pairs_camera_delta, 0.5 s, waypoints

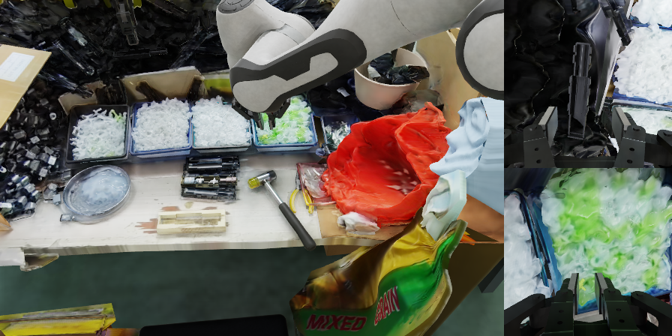R 32 -106 972, 18 52 83, 98 -3 -19, 16. L -268 -308 941, 0 56 83, 21 81 -55, 50. Camera 727, -2 -69 -72

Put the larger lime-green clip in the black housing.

R: position x=+4 y=+6 z=-9 rotation rx=-11.2 ry=-16.3 rz=-15.1 grip=-7 | L: position x=+0 y=+0 z=+0 grip=-1
